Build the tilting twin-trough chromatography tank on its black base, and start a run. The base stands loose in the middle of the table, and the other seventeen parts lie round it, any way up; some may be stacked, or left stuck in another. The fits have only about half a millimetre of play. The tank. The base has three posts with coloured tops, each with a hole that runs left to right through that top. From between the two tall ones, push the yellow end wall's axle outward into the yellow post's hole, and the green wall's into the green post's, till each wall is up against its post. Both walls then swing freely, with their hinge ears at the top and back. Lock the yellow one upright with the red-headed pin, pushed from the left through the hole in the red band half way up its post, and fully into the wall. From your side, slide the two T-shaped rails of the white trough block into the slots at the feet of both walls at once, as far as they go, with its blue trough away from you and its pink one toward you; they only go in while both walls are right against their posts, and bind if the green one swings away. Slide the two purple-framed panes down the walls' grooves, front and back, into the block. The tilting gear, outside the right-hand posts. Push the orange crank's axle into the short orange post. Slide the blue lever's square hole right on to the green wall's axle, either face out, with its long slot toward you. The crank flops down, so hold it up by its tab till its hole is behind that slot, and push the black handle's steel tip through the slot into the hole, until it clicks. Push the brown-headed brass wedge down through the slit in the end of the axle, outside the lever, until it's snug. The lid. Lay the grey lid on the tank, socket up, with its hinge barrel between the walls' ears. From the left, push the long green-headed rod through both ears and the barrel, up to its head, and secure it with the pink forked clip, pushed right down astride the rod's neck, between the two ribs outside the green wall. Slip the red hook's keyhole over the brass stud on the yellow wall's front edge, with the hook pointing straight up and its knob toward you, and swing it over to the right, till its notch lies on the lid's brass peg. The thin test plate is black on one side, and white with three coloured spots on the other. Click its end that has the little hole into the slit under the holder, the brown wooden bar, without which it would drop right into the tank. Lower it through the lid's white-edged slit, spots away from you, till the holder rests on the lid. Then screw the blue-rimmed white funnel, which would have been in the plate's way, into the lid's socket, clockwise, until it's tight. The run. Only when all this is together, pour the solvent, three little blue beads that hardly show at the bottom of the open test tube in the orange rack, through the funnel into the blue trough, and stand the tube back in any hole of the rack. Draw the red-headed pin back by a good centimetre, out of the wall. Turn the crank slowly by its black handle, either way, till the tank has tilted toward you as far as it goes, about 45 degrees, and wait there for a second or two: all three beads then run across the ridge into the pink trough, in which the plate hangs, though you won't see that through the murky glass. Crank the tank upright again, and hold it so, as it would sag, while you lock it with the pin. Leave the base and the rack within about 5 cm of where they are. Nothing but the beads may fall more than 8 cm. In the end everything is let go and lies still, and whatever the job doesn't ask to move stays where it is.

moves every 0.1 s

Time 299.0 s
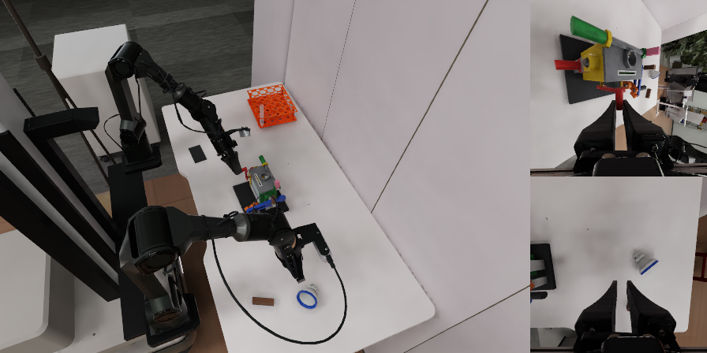C551 R524705341522597507533499406015 L480705418547572449527433431010

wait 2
L498501500
L495501499502500499490
L495501499
L496501500
L497499500
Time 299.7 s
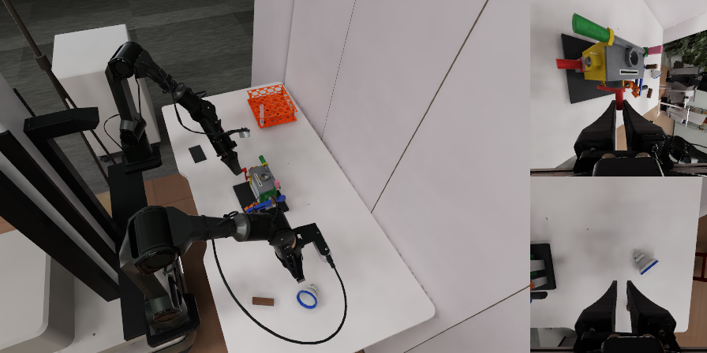C551 R524705341522597507533499406015 L480706418547573449527434430010

L497498499
L497498499
L497498499
L498498500
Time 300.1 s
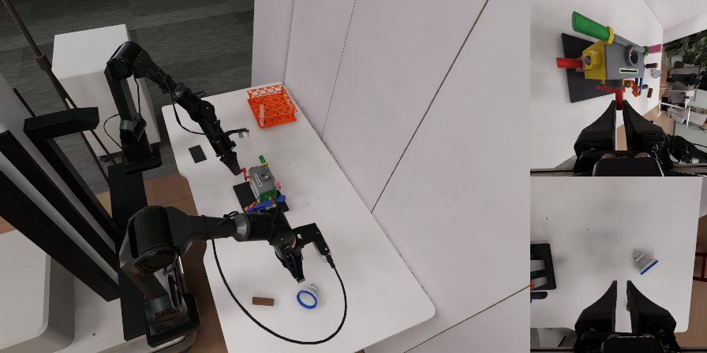C551 R524705341522597507533499406015 L479706418547573450527434430010

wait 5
L500500499
hold
L501500500
hold
L502500501
L503500501
L504500502
L505500502
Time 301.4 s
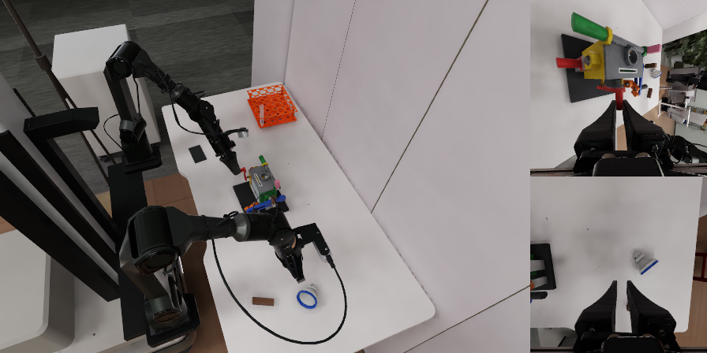C551 R524705341522597507533499406016 L479705418547572450526434430010

L505500502
L503501502
L502501502
L502501501
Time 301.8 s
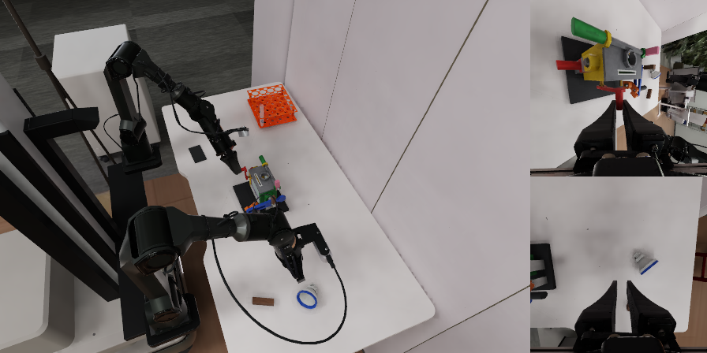C551 R524705341522597507533499406016 L480705418548572450526434430010

L501501500
L501501499
L501501499
L502501498
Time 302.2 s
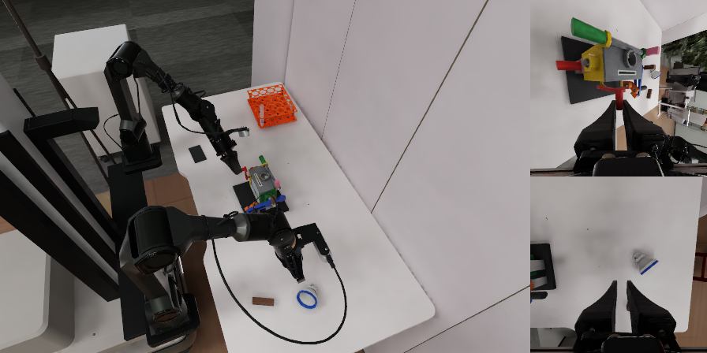C551 R524705341522597507533499406016 L480705418548572450526434430010

L502502500
L501502501
L501501501
L501501501
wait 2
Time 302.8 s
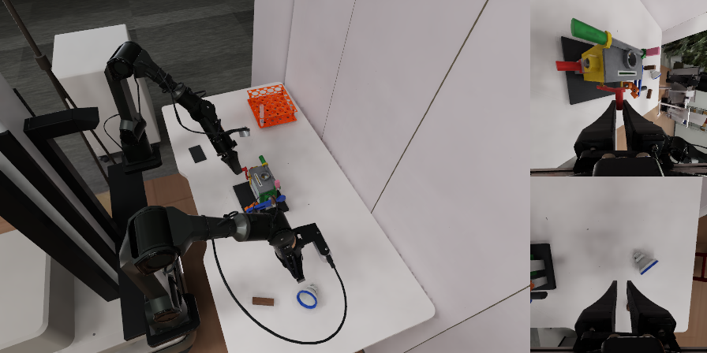C551 R524705341522597507533499406016 L480705418548572450527434430010

hold
hold
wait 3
L502501501
L505501503
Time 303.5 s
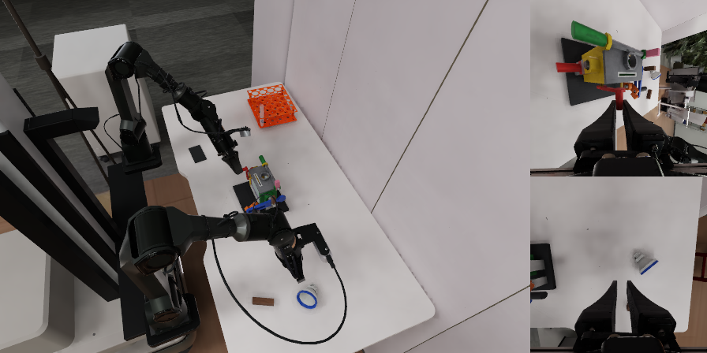C551 R524705341522597507533499406016 L481705419548572450526434430010

L506501503
L504501502
hold
hold
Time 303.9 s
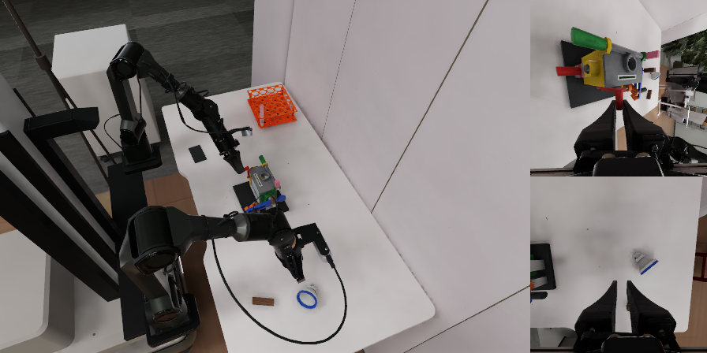C551 R524705341522597507533499406016 L482705419547572449526434430010

hold
hold
hold
hold
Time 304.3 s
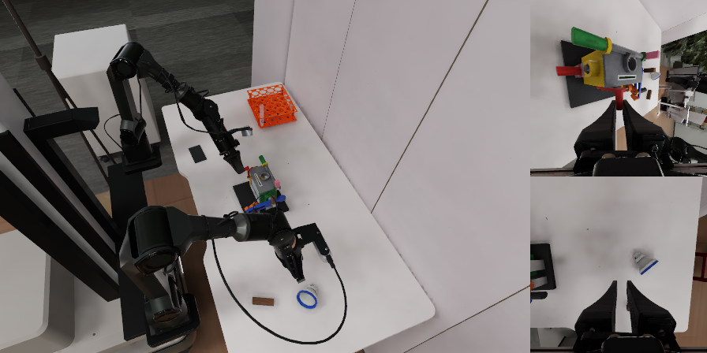C551 R524705341522597507533499406016 L482705419547572449526434430010

L499500500
L498500500499500500490
L499500498504500502490
L499500496510500504490
L501501495514499505490
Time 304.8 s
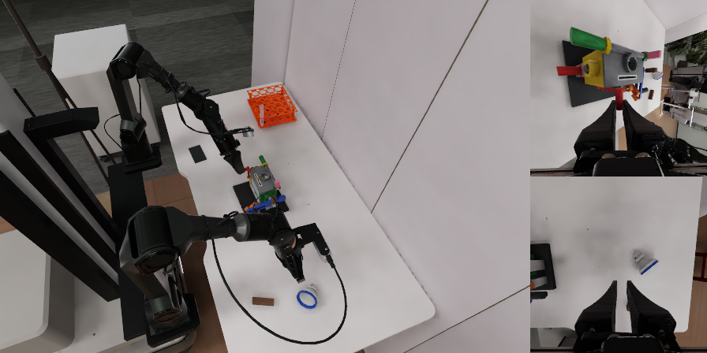C551 R524705341522597507533499406016 L483705419545576453528438426010

L501502494516499506490
L500502494516499506490
L500502494516499506490
L500502495516499506490
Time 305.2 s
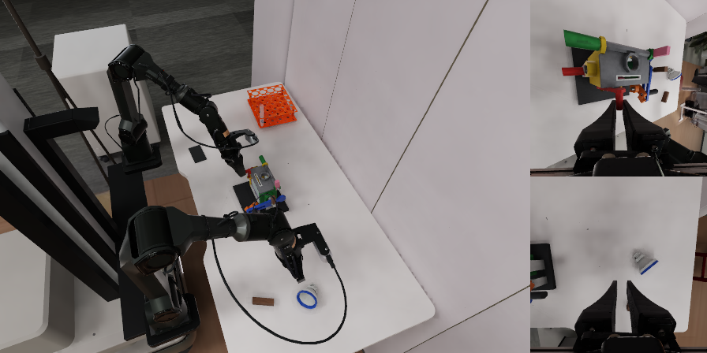C551 R524705341522597507533499406016 L483706417540586468532454417010

L500503495516499506490
L500503495516499507490
L499503496516499507490
L499503496516499506490
